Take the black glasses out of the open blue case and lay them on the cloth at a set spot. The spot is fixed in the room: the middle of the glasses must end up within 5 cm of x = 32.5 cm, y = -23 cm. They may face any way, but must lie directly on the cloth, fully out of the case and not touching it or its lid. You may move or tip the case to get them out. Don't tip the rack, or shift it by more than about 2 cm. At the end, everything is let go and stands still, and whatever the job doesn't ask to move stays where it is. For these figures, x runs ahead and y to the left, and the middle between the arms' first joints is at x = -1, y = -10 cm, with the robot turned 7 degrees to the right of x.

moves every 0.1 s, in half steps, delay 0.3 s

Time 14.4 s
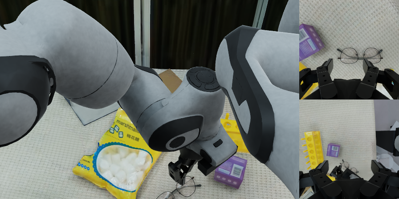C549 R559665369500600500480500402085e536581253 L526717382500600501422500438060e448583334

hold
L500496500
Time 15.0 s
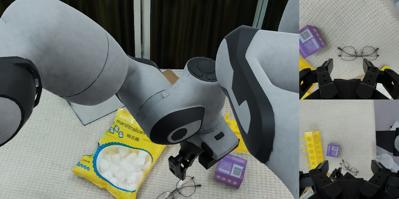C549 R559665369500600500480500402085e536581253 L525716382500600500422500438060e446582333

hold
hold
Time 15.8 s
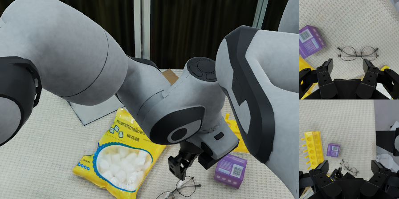C549 R559665369500600500480500402085e536581253 L525716382500600500422500437060e446582333

hold
hold
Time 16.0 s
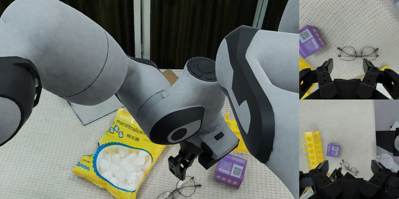C549 R559665369500600500480500402085e536581253 L525716382500600500422500437060e446582333

done
